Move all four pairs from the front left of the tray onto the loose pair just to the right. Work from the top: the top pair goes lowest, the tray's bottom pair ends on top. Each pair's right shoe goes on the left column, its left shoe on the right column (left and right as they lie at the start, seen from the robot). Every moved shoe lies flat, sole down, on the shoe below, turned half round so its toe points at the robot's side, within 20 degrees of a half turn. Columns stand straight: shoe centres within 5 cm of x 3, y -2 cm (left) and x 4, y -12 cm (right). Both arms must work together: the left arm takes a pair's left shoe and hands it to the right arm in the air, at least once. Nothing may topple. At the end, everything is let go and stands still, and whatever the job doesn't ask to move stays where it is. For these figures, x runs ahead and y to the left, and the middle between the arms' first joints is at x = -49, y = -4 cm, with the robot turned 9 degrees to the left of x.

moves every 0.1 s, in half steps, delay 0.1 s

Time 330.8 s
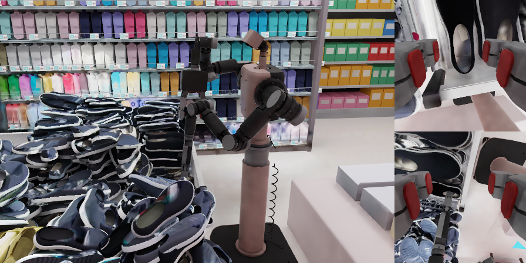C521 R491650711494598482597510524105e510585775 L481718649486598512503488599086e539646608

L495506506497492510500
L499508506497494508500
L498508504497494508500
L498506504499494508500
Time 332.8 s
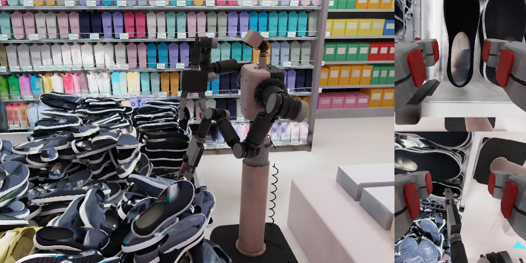C521 R491650711494598482597510524105e510585775 L479722651465594500488495599086e552658616

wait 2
L498510502
L493520505
L493522505
L494522501
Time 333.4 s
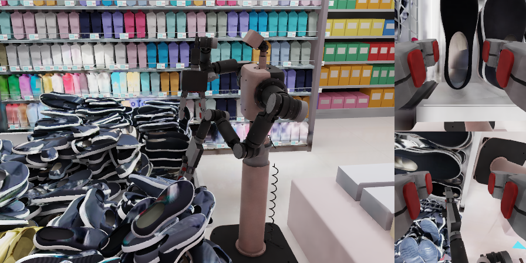C521 R491650711494598482597510524105e510585775 L478725653465594501488495599086e552659616

L494524499
L492524499e509504509
L492524499e509504511
L494524501
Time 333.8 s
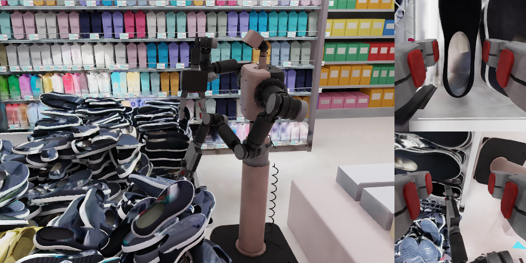C521 R491650711494598482597510524105e510585775 L476731652465594501488495599086e553660616

L496512500500500500460
L498500498500500500460
L498498498500500500460
L496498496500500500460
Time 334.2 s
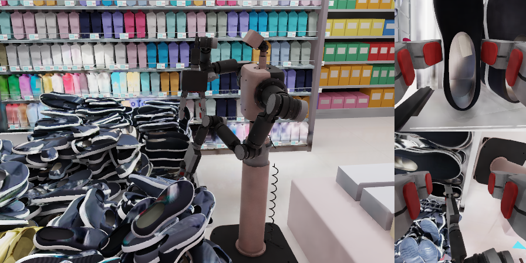C521 R491650711494598482597510524105e510585775 L475732653465594501488494599036e554660616

L498498498500500500475
L498500498498500500480
L498500498500500500480
L498498500500500500481
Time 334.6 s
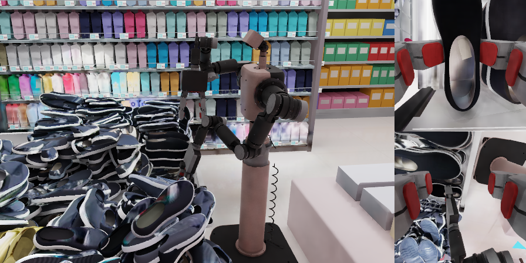C521 R491650711494598482597510524105e510585775 L475732652466594501488495599023e554660616

L490478499512500501490e507506491
L483458494526498503490
L487432494523498496490
L494412495515502490490
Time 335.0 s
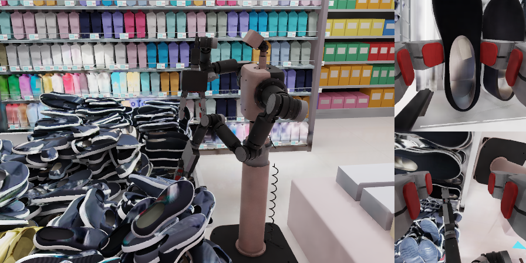C521 R491650711494598482597510524105e510585775 L473726651466593510487484598023e553660613

L510400501508508497490
L530398503502512504490
L531406508501524506490e470472485
L521410512503534506490e463464474
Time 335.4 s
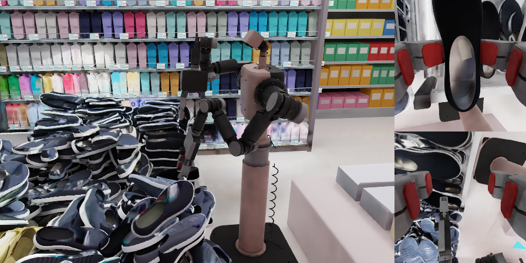C521 R491650711494598482597510524105e510585775 L479703652469593519498479598023e545652613

L513412506501536506490
L511416509503534506490
L509418509503534506490
L507416509503536506490
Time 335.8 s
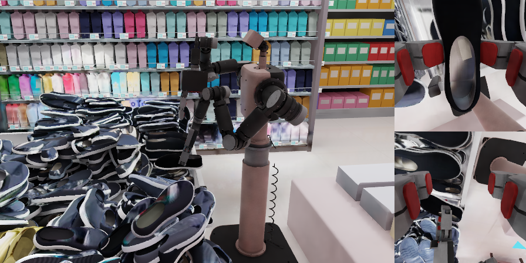C521 R491650711494598482597510524105e510585775 L481685653472591529526478594023e537643610

L509418511504536504490
L509420511506534505490e468438478
L508446515503530506490e480458478
L510468519499526508490
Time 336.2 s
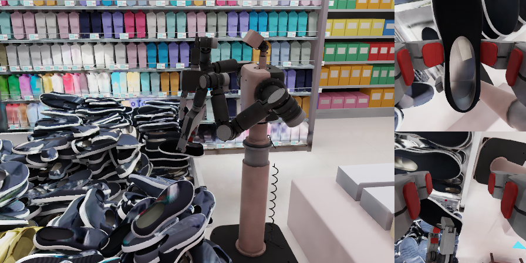C521 R491650711494598482597510524105e510585775 L484669656477590538551477583023e531632608

L511484523497522506490
L509494523497520506490
L510498521499520506490
L511500523499520506490
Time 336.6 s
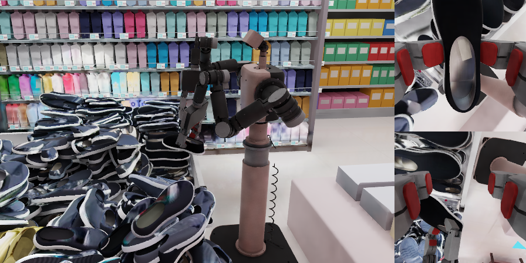C521 R491650711494598482597510524105e510585775 L486668661480589541565481574023e530630607

L511500523499520508490
L511500523499520508490e499498490
L511500523499520506490e497496488
L510502519497520506490
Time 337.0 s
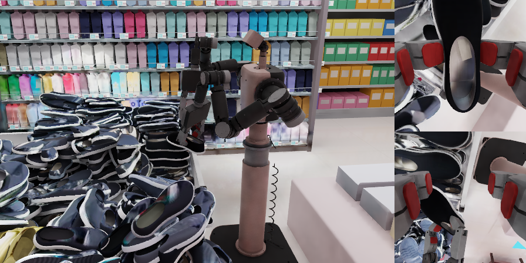C521 R491650711494598482597510524105e510585775 L489668666481588543575485564023e530630607

L509500523499518506490
L511500523499518506490
L512500521499520506490
L510500521501518506490
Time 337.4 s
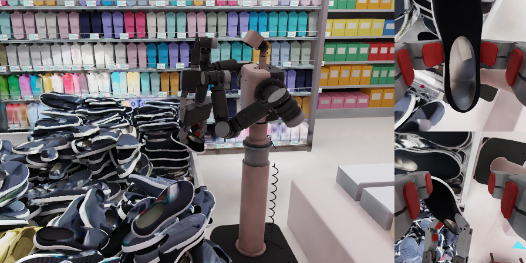C521 R491650711494598482597510524105e510585775 L491668671484588545584489553023e530630607

L505500513502510504490
L507502513500510504490
L508500515500514504490
L506498515502514504490e497496490
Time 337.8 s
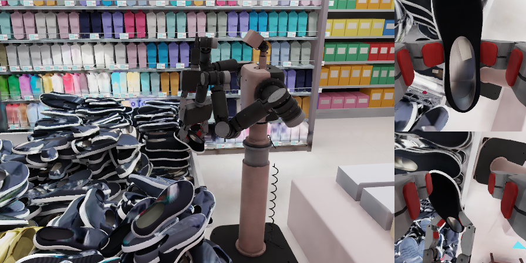C521 R491650711494598482597510524105e510585775 L493668675486587547590492542023e530630607

L505496513502512504490e497494490
L505496509500510504490
L505494511500508504490
L505494511500508502490
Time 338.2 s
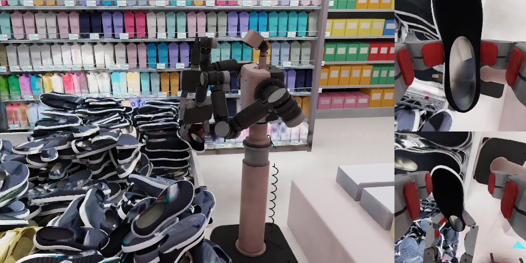C521 R491650711494598482597510524105e510585775 L494667677487587548593494535023e530629606

L501496506500506502490
L506486517503518506490
L515476530505532509490
L508484517502518504490
